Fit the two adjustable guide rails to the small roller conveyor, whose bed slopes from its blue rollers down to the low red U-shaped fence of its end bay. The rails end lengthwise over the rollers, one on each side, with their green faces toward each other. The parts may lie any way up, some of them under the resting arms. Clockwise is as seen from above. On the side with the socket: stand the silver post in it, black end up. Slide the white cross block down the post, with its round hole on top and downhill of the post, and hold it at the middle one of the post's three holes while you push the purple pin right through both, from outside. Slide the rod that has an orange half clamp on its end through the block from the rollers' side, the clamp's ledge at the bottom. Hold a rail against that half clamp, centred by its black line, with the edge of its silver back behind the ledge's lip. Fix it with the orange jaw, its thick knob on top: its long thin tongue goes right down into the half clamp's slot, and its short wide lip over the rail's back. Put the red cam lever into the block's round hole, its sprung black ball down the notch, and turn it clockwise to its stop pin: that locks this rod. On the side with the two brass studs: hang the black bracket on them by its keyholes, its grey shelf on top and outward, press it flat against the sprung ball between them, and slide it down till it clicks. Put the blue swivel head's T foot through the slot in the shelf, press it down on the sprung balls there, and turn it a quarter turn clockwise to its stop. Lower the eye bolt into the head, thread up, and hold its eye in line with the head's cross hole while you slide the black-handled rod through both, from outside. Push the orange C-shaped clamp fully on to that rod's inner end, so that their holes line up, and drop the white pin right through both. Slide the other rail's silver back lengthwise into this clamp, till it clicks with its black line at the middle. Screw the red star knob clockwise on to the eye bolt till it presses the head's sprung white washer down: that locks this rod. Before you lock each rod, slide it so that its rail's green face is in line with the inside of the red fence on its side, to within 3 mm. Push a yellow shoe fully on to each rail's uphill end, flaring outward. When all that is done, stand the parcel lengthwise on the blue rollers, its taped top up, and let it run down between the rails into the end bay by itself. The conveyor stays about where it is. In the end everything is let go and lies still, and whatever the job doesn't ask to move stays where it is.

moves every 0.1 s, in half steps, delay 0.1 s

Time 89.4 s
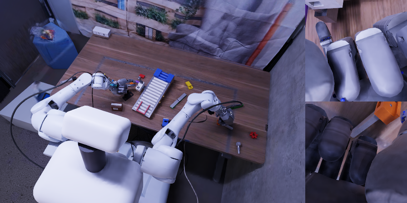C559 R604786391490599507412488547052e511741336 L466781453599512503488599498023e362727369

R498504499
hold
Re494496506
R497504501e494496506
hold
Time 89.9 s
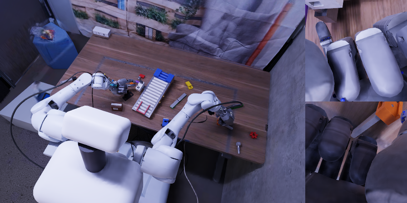C559 R604787390490599506412488547052e511741336 L466781453599512503488599498023e362727369

hold
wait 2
R505518512499498502488
R509536524497498501488
R506540517497500501494
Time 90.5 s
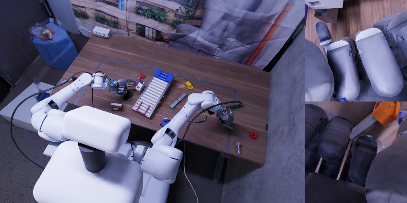C559 R605789392490599506412488546042e511740337 L466781453599512503488599498023e362727369

R500534509
R499526502
R498520499e513506489
R500514500e516508488
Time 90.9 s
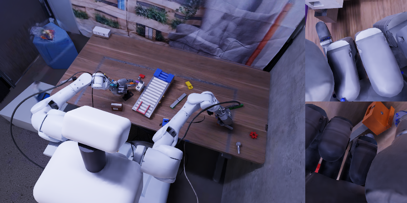C559 R605795394489599505412488546037e513739338 L466781453599512503488599498023e362727369

R501510498
R497506501
hold
R498502499500500500465
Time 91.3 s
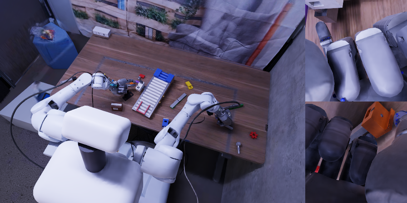C559 R605797394490599505412488546037e514740337 L466781453599512503488599498023e362727369

R498502499500500500465
R498504499500500500483
R498502499500500500483
R498502499500500500483
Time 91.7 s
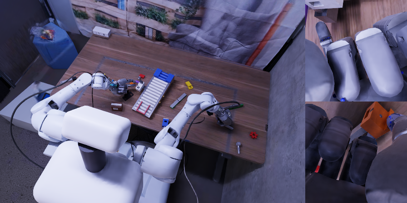C559 R605797394490599505412489546021e514740337 L466781453599512503488599498023e362727369

R498500499
R498496499
R498490499
R500484500
R499476502
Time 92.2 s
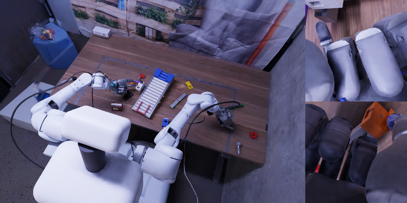C559 R605796394490599505412488547021e514740337 L466781453599512503488599498023e362727369

R499470502
R500466504
R500466504
R500478504
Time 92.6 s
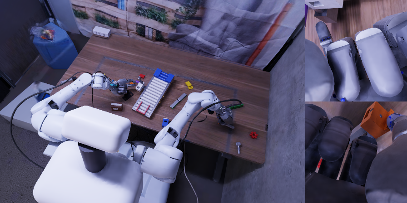C559 R605791393490599505412489547021e514740337 L466781453599512503488599498023e362727369

R500490504
R498496503
R498498503
hold
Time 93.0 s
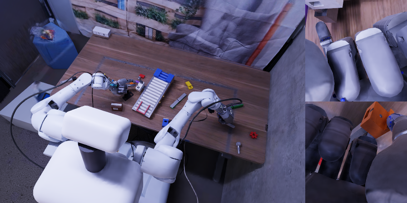C559 R605789394490599505412488546021e514739338 L466781453599512503488599498023e362727369

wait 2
R507482516500494491490
R514468529501490482490
R519454543499486474490
R522448550499482469490
R522444554498482467490
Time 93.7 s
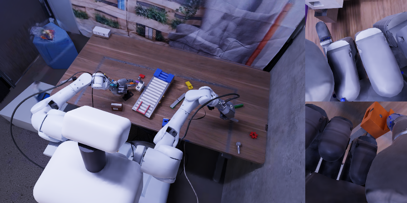C559 R608781400503600505408501540021e514739338 L466781453599512503488599498023e362727369

R522444554498482467490
R518446554498480467490e523508488
R518446554498480467490e529510482
R513450549497482466490
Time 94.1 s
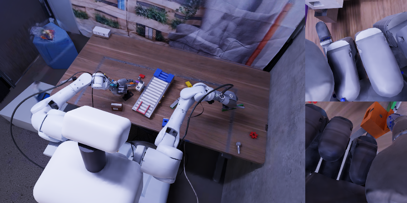C559 R613769411526596507407523528021e515740337 L466781453599512503488599498023e362727369

R509452553497482466490
R504456550498480467490
R500458548498480467490
R494462547496482468490
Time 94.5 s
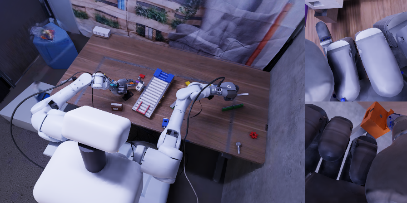C559 R615758422548587511413546516021e518741335 L466781453599512503488599498023e362727369

R490464550496482468490e517504491
R486466549496480468490e516504488
R483466546495482465490
R476472546496482468490
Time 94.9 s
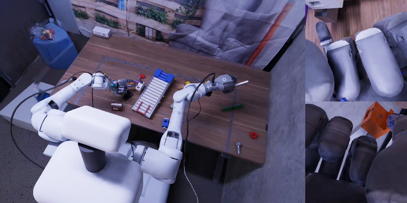C559 R613749432566574517425566504021e520742333 L466781453599512503488599498023e362727369

R472476546496480468490
R468478544496480468490
R464482544494482467490
R456484544494482467490
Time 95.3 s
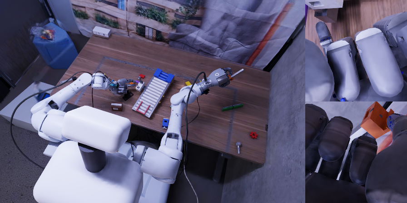C559 R609743440577559524441580495021e520743332 L466781453599512503488599498023e362727369

R452484544494482467490
R447486544494482467490
R444488542493482468490
R466494524497490482490
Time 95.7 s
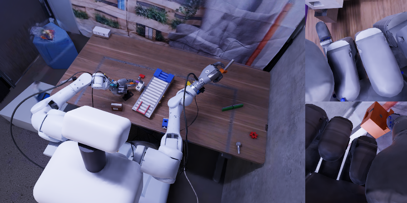C559 R599740449586540533463592485021e521742332 L466781453599512503488599498023e362727369

R464494523497490482490
R449492529496486475490
R456496525496488479490
R457498524496490479490
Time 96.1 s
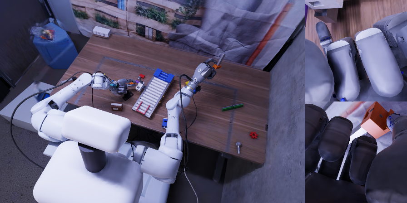C559 R588738456588526541481596480021e521742333 L466781453599512503488599498023e362727369

R447492528494488474490
R454496524496488479490
R455496523496488479490
R449496524494486474490
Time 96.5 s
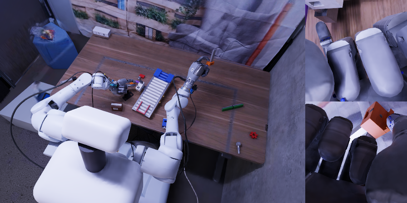C559 R580737460587515547496597476021e520741335 L466781453599512503488599498023e362727369

R459496520495488481490
R458498517493488480490
R445496524493486473490
R458500517495488481490
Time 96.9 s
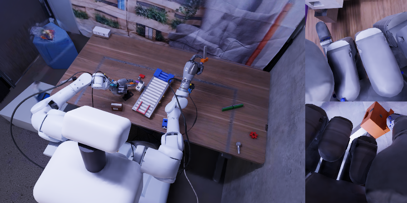C559 R569735465583502555516595473021e522740335 L466781453599512503488599498023e362727369

R459500516492488482490e521498496
R445498519490484473490
R453498517493488480490
R455496514495488481490
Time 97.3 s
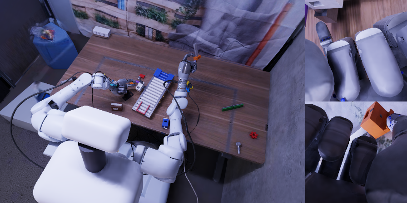C559 R559736469577493563533590470021e526740334 L466781453599512503488599498023e362727369

R447498516490484473490
R435502518486480469490
R434502515486480471490
R434504511486480471490
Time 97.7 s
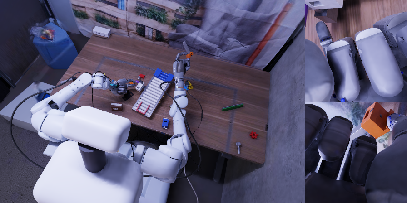C559 R548735473567485572552579468021e531740332 L466781453599512503488599498023e362727369

R433504508485480470490
R437504505483482469490
R436502503484482472490
R438504499484482472490
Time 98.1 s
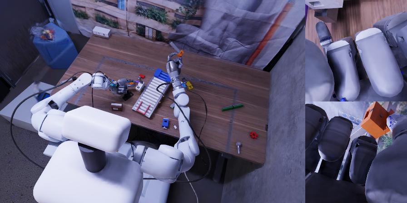C559 R535736475553481582571563468021e539739327 L466781453599512503488599498023e362727369

R442504497483482474490e553476484
R464500498488488484490e539480492
R470496497490490485490
R469504494488490484490
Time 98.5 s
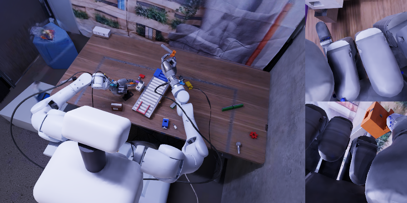C559 R525738475542483589583548470021e548736324 L466781453599512503488599498023e362727369

R472502493490490485490
R480498495494492490490
R485500494493492492490
R488502493492494491490
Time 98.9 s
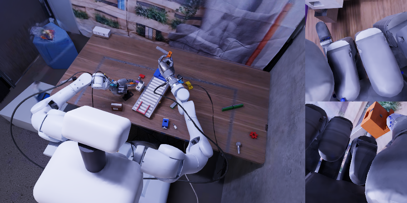C559 R520739474535486593588538473021e552733323 L466781453599512503488599498023e362727369

R488500493493494492490
R488498493495494493490
R488502493492494493490
R488502493492494493490
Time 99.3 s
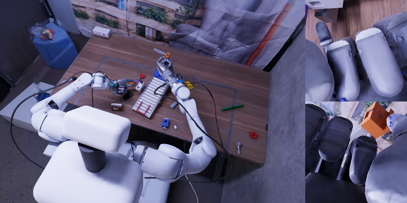C559 R518740472530490595591531475021e555731322 L466781453599512503488599498023e362727369

R493498496496496495490
hold
hold
hold
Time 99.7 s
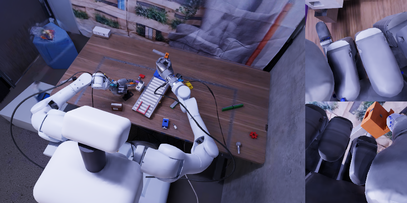C559 R517740472528491596593528476021e557729322 L466781453599512503488599498023e362727369

R489506487490494490490
R478514474479488481490
R479512465475484479490
R482510462475482479490
R491516456473484478490
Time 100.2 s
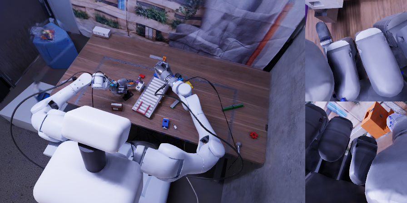C559 R513745466519504598597514481021e563723320 L466781453599512503488599498023e362727369

R496516454472486480490
R501518445471486481490
R508518442471488481490
R516520440470488483490
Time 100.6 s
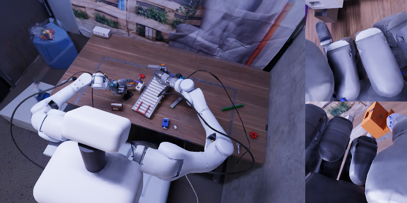C559 R513750455511523597599497490021e569715320 L466781453599512503488599498023e362727369

R518520441471488486490
R516512463483494490490
R517512462483496490490
R516520452480494491490
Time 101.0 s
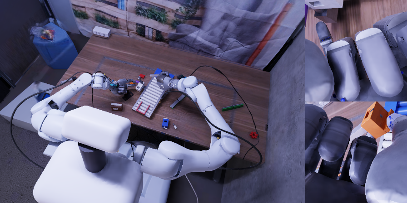C559 R516754445507539592599487498021e573708320 L466781453599512503488599498023e362727369

R519518455480494491490
R511508476490496494490
R508504482491498495490
R510510478490498494490
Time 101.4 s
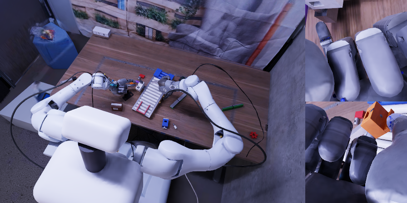C559 R518757437506549587598482503021e574704320 L466781453599512503488599498023e362727369

R510510478490498497490
R507506483493498496490
R508506486493498496490
R505504487495498497490
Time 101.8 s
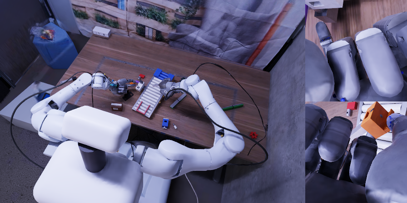C559 R520759433507554584598480505021e575702320 L466781453599512503488599498023e362727369

R509506489495498497490
R509506489495498497490
R508506491495498497490
R507504495
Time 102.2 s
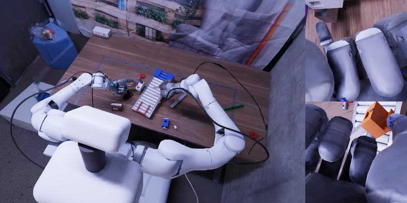C559 R520760431506557582597479508021e575701320 L466781453599512503488599498023e362727369

R505502499
R504500500
hold
hold
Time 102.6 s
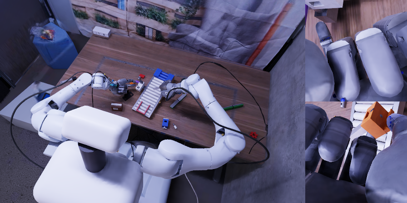C559 R521761430506558581597478509021e575701321 L466781453599512503488599498023e362726369

hold
L483490490
L464480482
L465458477506506501500
L476438477513512501500
L513418485518520501512
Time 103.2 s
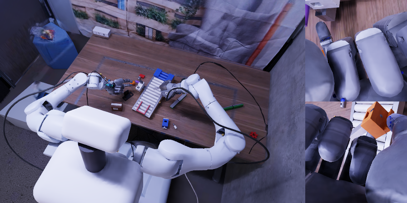C559 R521761430506558581597478509021e575701321 L461775449599512500488599501023e357723367

L542410492521524503512
L561406498527526501514
L564412497529528502509e515476543
L563430490526530503510e519480543
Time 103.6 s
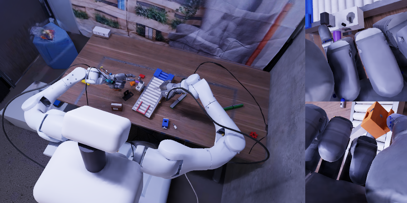C559 R521761430506558581597478509021e575701321 L468759447598514486488598518039e356718371

L561442491526530503507
L557458489525530505507
L558468483525530505500
L555478481525530505500
